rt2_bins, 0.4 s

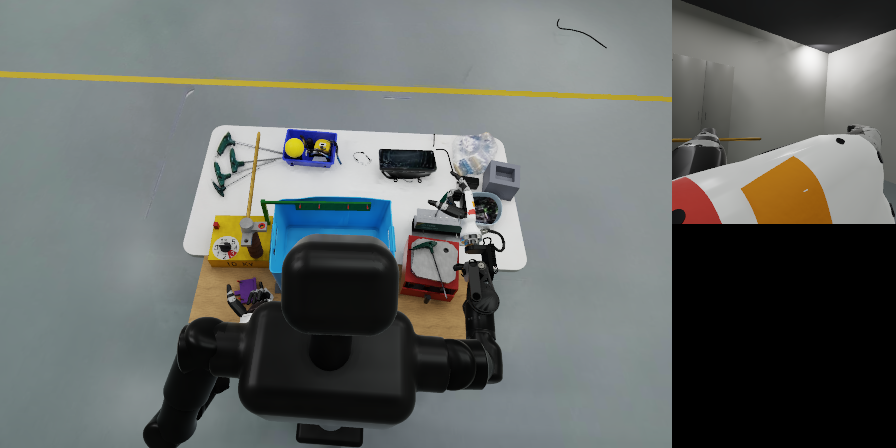R 515 -278 342, 45 77 45, 85 -53 7, 96, tips -41 96 189, -33 208 193, -47 126 145, -65 132 133, -87 137 128. L 285 277 88, 88 48 -3, 38 -72 -58, 98, tips 32 76 191, 33 201 200, 41 119 149, 61 124 139, 84 127 136. Camera -169 -10 1284, 50 2 -87, 6 -100 2

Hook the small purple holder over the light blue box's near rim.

0 128 128 128 128 128 128 0 128 128 128 128 128 128 128 128 128 128 128 128 128 128 128 123 129 118 72 147 135 13 128 128 128 128 128 128 128 128 128 128 128 128 128 128 128
